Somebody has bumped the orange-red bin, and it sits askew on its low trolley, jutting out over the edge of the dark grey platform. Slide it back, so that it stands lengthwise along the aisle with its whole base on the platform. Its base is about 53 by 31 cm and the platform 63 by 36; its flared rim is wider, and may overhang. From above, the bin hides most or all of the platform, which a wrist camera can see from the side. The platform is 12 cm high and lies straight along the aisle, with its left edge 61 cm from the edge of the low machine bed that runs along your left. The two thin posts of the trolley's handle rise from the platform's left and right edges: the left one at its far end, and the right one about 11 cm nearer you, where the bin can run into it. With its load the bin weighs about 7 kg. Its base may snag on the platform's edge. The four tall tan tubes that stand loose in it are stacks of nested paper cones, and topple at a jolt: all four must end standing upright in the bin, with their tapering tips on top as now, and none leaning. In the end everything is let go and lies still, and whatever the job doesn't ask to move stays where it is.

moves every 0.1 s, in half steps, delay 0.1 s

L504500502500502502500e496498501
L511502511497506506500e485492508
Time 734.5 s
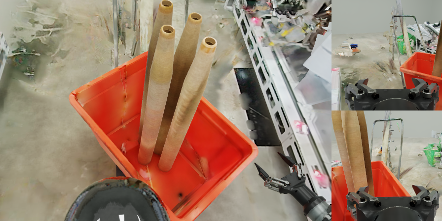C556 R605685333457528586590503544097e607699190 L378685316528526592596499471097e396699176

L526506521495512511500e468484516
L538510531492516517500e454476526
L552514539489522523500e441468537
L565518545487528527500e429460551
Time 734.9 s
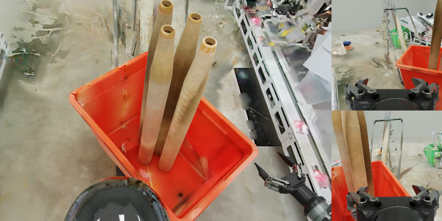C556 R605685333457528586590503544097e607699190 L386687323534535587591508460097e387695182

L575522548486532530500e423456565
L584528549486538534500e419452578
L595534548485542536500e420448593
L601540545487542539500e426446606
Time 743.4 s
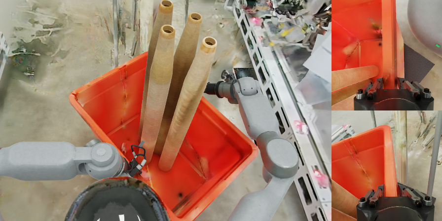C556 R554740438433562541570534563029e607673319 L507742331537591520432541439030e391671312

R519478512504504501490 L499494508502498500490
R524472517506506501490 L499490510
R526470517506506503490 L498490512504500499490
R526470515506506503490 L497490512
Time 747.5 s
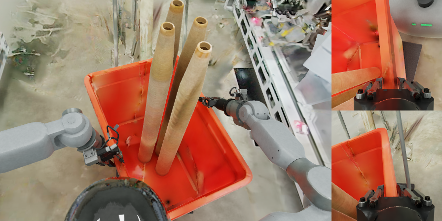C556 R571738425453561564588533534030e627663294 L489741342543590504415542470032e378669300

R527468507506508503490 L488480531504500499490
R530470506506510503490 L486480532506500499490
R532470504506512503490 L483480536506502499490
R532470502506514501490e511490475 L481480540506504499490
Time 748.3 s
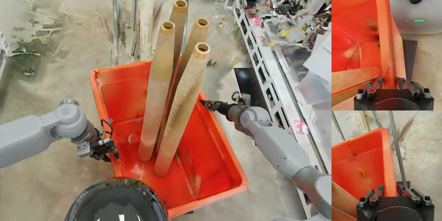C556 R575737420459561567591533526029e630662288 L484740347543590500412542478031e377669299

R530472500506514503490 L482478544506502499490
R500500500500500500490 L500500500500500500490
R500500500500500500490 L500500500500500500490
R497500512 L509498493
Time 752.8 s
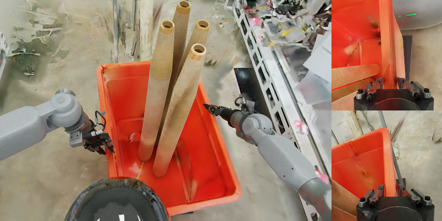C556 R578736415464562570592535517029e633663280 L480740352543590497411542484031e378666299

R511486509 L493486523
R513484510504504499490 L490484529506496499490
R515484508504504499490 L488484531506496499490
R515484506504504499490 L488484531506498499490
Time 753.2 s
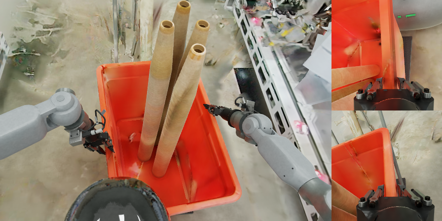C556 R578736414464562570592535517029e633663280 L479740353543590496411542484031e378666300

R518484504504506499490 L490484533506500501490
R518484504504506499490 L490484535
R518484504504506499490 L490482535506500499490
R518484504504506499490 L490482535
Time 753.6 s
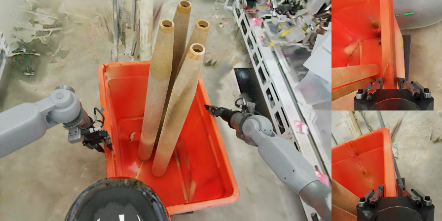C556 R579736413465562571592535515029e634664278 L478740355543590495410542487031e378666300

R518484504504506499490 L490482535
R500500500500500500490 L500500500500500500490
R500500500 L500500500
hold
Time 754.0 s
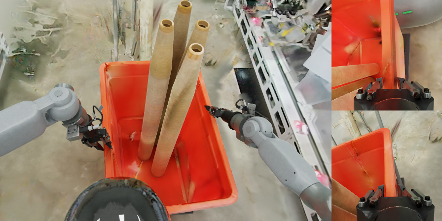C556 R579735413466562571592536514029e634664277 L477739356543590495410542487031e378666300

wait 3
R504496502 L497494508502498500490
R505494505502502498490 L496490514504498499490
R508492503 L494486519
R510492501502504498490 L493484525
R512492500 L492484529
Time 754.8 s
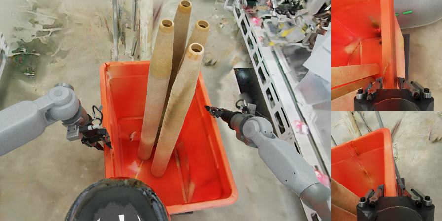C556 R579735412466562571593535513029e634664276 L477739356543590494410542488031e379666301

R514492498502506500490 L492484531506500499490
R517490494502508500490 L492482533506500499490
R519490492502508498490 L493482535506502499490
R519492494502508498490 L496482534
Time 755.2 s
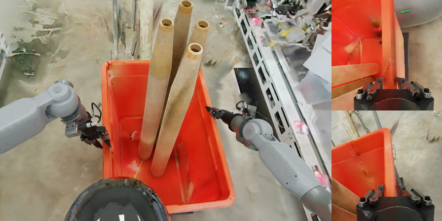C556 R580735410468561572593536510029e635665274 L476739359543590494410542491030e379666302

R517492496502508498490 L496482532504500499490
R514492498502506498490 L496484528
R512490500 L499484524
R510494499 L500488516502500498490
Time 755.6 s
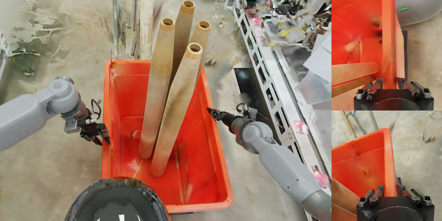C556 R582735409470561573593536508029e636666272 L475739361542590493410542492030e381665303

R508496501500502498490 L501492510
R508498501 L503494506
R508498501 L503494506
R506500501 L504498502500500500490e502492500
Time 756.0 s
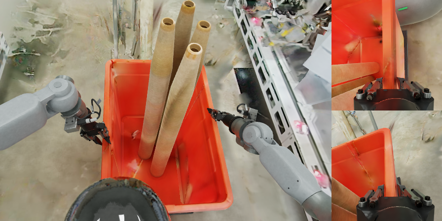C556 R582735409471561573593536507029e636666272 L475739361542590493410542493030e381665303

R506502499 L504500501e502492502
R506504499498500498490 L504502499
R506506499 L505506495
R506504499 L505504495
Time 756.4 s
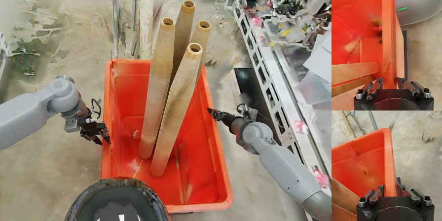C556 R582735409471561573593536507029e636666272 L475739361542590493409542492030e381665303

R506504499 L504504497
R506504499 L504504497
R506504499 L504504497
R506504499 L504504497
R506504499 L504504497
R506504499 L504504497
R506504499 L504504497
R506504499498502498527 L504504497498502500525
R506504499498502498527 L504504497498502500525
R504504499500500498523 L502504496498500500522
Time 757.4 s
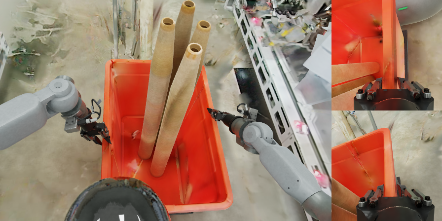C556 R582735409471562573593535506047e636666272 L476739361543590493410542493049e381665303

R500502498500500500508 L499506496498500500506
R500504498 L498506498
L498504498
L498504498
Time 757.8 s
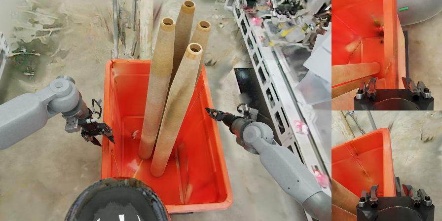C556 R583735409471562573593535507055e636667271 L476739361543590492410542493054e381664303

hold
R509480489500500500519 L489480491500500500519
R519460480500500500519 L480458483500500500519
R529428476502500500513 L473432476502500500513
R534416470 L470418470
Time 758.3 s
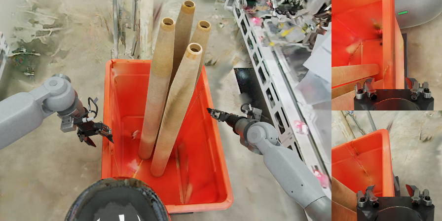C556 R586729404471563572594535507073e637669266 L472732357543590491410542492073e378661299

R536412472 L469416472
R534418472 L471422474
R518448484 L484456486e491468477
R506478497 L496484498e499480492
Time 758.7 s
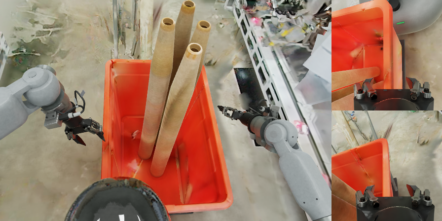C556 R592715399472562573594535507073e638673258 L467717353543590493410543492073e374656293

L499502496
hold
R498496500
R498496500
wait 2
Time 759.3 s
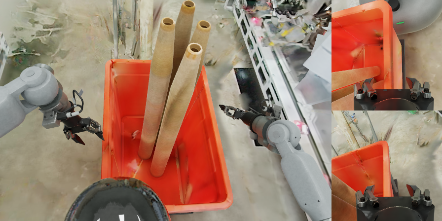C556 R592715399472562573593535507073e638674257 L466718352543590492410542492073e374654292

hold
hold
hold
hold
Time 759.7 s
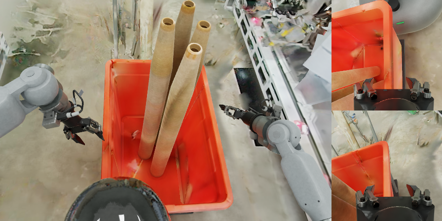C556 R592714399472562573593535507073e638674257 L466718352543590492410542492073e374654292

hold
hold
hold
hold
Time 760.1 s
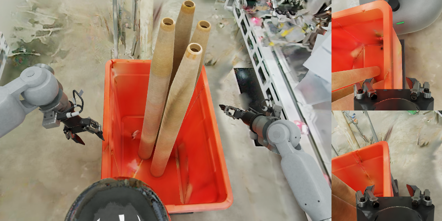C556 R592714399471562573593535507073e638674257 L466718352543590492410542492073e374654292

hold
hold
hold
hold
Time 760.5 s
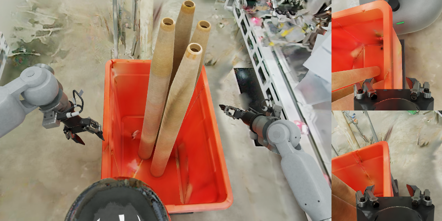C556 R592714399471562573593535507073e638674257 L466718352543590492410542492073e374654292

done
